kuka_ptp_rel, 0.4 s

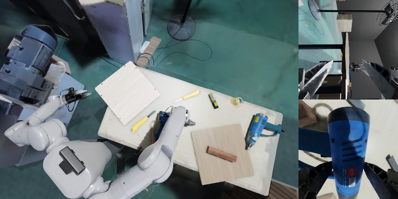R joints 22 -83 -77 -65 57 -16 48, 506 -185 29, 0 0 -100, 84 54 0, 68. L joints 145 -54 -112 -79 -97 39 -66, 210 387 10, 89 -46 0, 0 -1 100, 81. Camera 345 -118 1068, 14 14 -98, 70 -71 0

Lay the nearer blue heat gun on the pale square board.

R: PTP_REL {A1 5.84, A2 -0.20, A3 1.23, A4 -2.21, A5 1.81, A6 0.23, A7 4.31}
R: GRIP(28.0)
L: GRIP(82.6)
